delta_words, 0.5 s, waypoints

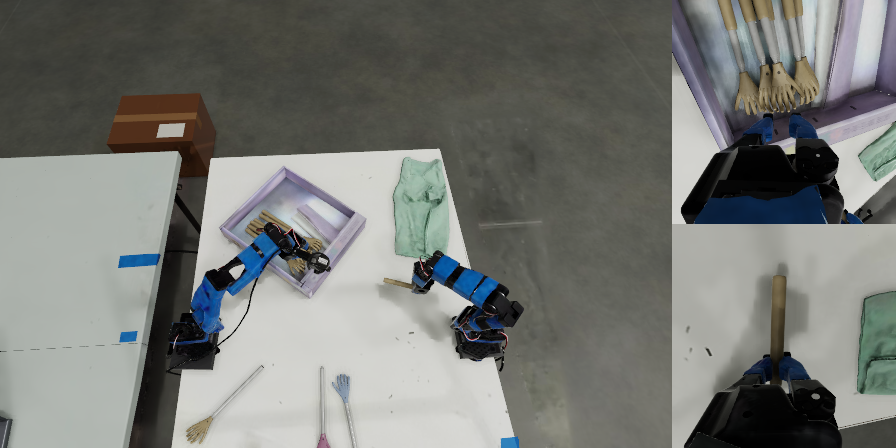R 212 842 281, -1 100 -1, 24 1 97, 12. L -80 824 365, 22 96 19, 68 -29 67, 22. Camera 911, 1 88 47, 100 -1 0

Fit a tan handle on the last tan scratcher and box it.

R left 79 up 11 near 92 tipnear 2 ccw 20 tipright 8 close 12 L right 31 up 4 near 172 tipnear 3 cw 25 tipleft 3 open 1
